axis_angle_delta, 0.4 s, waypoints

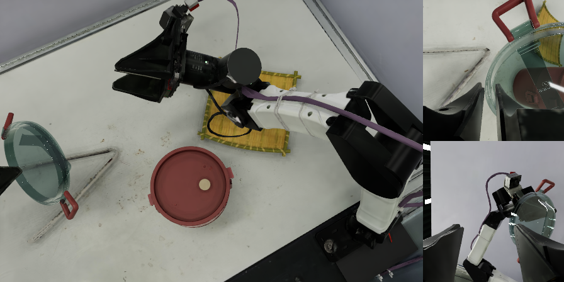R 434 2 304, 49 80 35, 16 32 -93, 60. L 412 254 214, 53 -67 -52, -33 -73 60, 12. Camera 158 2 775, 23 -14 -96, -48 -88 1

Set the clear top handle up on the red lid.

right gripper: 6.0
left position: 1.8 -6.1 5.0; rotation: -0.76 -0.54 -0.36 16.0; gripper: 0.0
